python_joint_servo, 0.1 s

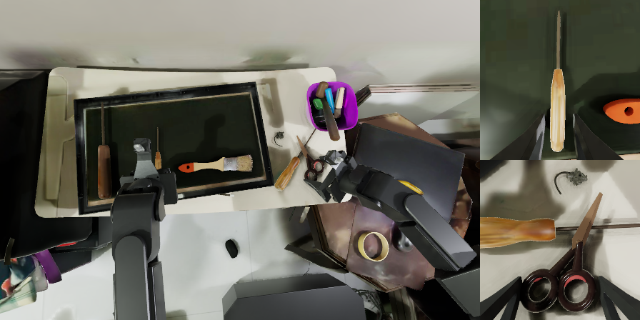R joints -59 3 61 -38 -47 17 41, 639 26 123, 42 46 -78, 74 -68 0, 76. L joints 60 -37 -46 41 57 -4 -58, 651 426 183, 47 -1 -88, -1 -100 1, 29. Camera 562 302 768, 18 -11 -98, -9 -99 10
right.servo_j([-1.022, 0.052, 1.067, -0.664, -0.827, 0.304, 0.713])
right.gripper.move(0.076)
left.servo_j([1.039, -0.639, -0.807, 0.713, 0.988, -0.073, -1.017])
left.gripper.move(0.029)

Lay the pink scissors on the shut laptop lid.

right.servo_j([-1.020, 0.048, 1.069, -0.664, -0.825, 0.301, 0.712])
right.gripper.move(0.065)
left.servo_j([1.038, -0.641, -0.804, 0.718, 0.989, -0.072, -1.014])
